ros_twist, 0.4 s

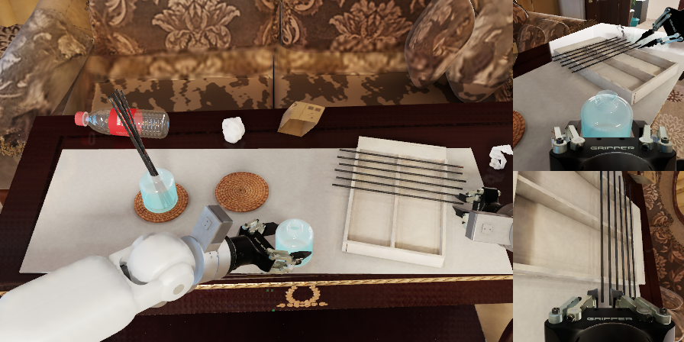R 729 -360 39, 78 14 -61, 63 -14 77, 17. L 643 -51 36, 51 -70 -49, -81 -59 0, 68. Camera 8 -3 886, 69 2 -72, 1 -100 -2

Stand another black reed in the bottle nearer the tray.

right_twist: {linear: {x: 0.002, y: 0.002, z: 0.000}, angular: {x: 0.00, y: 0.01, z: 0.01}}
right_gripper: {position: 0.000}
left_twist: {linear: {x: 0.000, y: 0.000, z: 0.000}, angular: {x: 0.00, y: 0.00, z: 0.00}}
left_gripper: {position: 0.058}
